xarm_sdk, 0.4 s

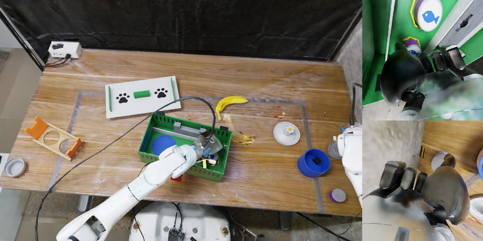R 527 -641 75, -25 -43 -87, -86 51 0, 77, tips -38 -118 241, -35 -210 242, -7 -144 142, 13 -146 137, 32 -150 128. L 475 -110 25, 1 0 -100, 86 -50 1, 47, tips -37 141 234, -38 201 235, -12 153 144, 5 159 133, 24 162 123. Camera 111 -8 1038, 46 2 -89, 5 -100 0
right.set_servo_cartesian([526.7, -640.8, 74.9, -179.8, -29.5, -120.5])
right.set_gripper_position(692)
right.move_thumb(-37.5, -118.1, 241.3)
right.move_index(-35.1, -209.5, 242.1)
right.move_middle(-7.5, -144.2, 142.1)
right.move_ring(12.7, -145.8, 137.2)
right.move_little(32.1, -149.6, 127.9)
left.set_servo_cartesian([474.8, -110.0, 24.7, 179.2, -0.1, 59.7])
left.set_gripper_position(419)
left.move_thumb(-37.1, 140.9, 233.6)
left.move_index(-38.3, 200.9, 235.0)
left.move_middle(-12.3, 152.7, 144.3)
left.move_ring(5.3, 158.6, 133.1)
left.move_little(24.0, 162.3, 122.8)

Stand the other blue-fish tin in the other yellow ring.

right.set_servo_cartesian([526.7, -640.6, 74.8, -179.8, -29.5, -120.5])
right.set_gripper_position(714)
right.move_index(-35.0, -209.3, 242.2)
left.set_servo_cartesian([474.8, -110.7, 22.3, 179.1, -0.1, 59.5])
left.set_gripper_position(19)
left.move_thumb(-37.2, 140.3, 233.6)
left.move_index(-38.2, 200.4, 234.9)
